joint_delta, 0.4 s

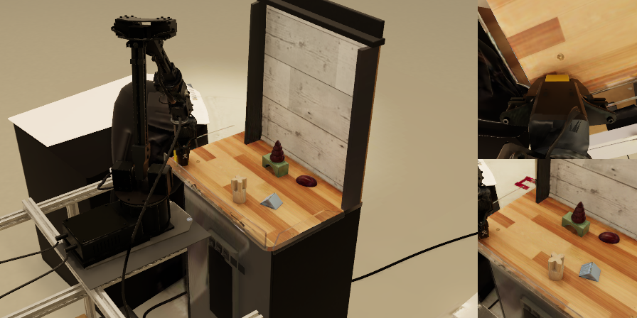R joints 43 13 38 3 39 61, 194 186 17, 0 0 -100, -36 -93 -1, 29. Camera -432 -883 775, 51 68 -53, 80 -60 0

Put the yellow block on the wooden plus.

R498460490493529500471
